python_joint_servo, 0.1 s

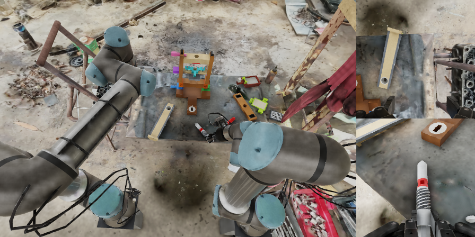R joints 79 -84 151 -171 -62 -224, 393 -119 21, 30 41 -86, 62 -77 -16, 24. L joints 68 -100 105 -106 -86 -19, 489 270 305, 20 0 -98, 5 100 1, 81. Camera -135 47 1015, 54 1 -84, 6 -100 2
right.servo_j([1.375, -1.470, 2.638, -2.985, -1.086, -3.908])
right.gripper.move(0.024)
left.servo_j([1.179, -1.738, 1.830, -1.848, -1.497, -0.332])
left.gripper.move(0.081)

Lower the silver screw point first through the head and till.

right.servo_j([1.379, -1.590, 2.608, -2.845, -1.087, -3.848])
right.gripper.move(0.000)
